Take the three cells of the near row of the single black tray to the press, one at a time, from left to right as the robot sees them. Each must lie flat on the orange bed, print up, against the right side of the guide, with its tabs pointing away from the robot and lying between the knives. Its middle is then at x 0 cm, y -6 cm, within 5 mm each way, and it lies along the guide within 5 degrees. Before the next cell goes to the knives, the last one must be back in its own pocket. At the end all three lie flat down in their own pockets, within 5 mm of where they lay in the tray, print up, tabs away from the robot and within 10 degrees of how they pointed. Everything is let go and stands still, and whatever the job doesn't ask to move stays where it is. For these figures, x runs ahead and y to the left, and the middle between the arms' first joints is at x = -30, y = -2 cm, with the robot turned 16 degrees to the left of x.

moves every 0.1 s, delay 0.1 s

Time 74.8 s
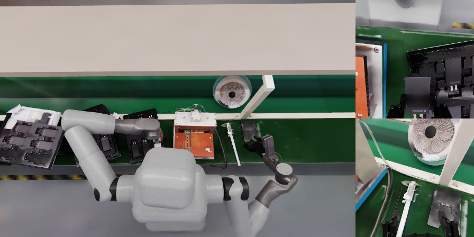C569 R598765315469557576593502537070e568741203 L471773311500600498400500491041e396674309

L540476500502508500490
L539485500501503500490
L533491500e537482506
L534495500e539482504
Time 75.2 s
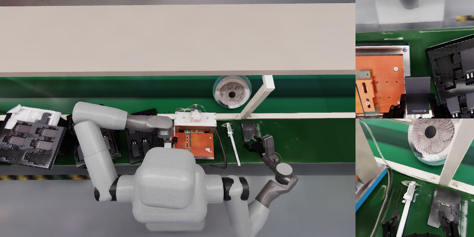C569 R598765315469557576593502537070e568741203 L486765310500600499400500501041e409668313

L535497504
L534499502
L535499500
L536500499e536499501
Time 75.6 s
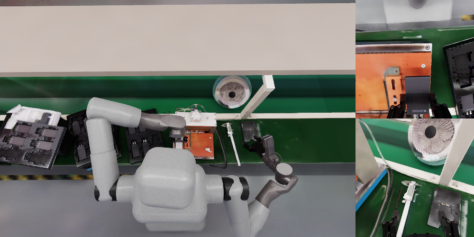C569 R598765315469557576593502537070e568741203 L499764311499600500400499502041e424664315

L535500499e535498499
L534499502
L531499501
L528499499
